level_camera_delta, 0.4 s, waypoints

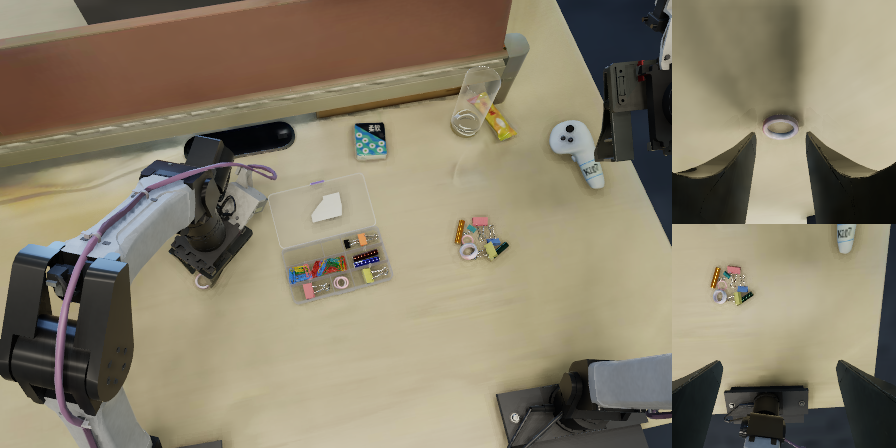R 355 551 328, -6 90 44, 99 0 13, 87. L -215 844 263, 0 100 -2, 82 -1 -57, 37. Camera 868, 0 92 38, 100 0 0

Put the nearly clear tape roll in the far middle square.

R500500500500500500500 L500513499499500500501
